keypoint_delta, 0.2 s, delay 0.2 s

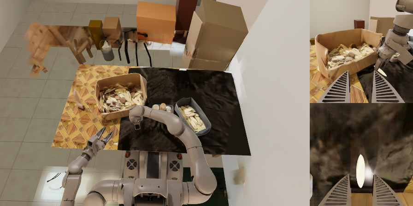R -143 1320 515, -4 97 24, -98 1 -20, 57. L -328 1155 373, 34 44 83, 93 0 -38, 59. Camera 1352, 0 89 46, 100 -1 0

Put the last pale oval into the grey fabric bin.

R503510499496500500504500503 L500500500504500498496500502
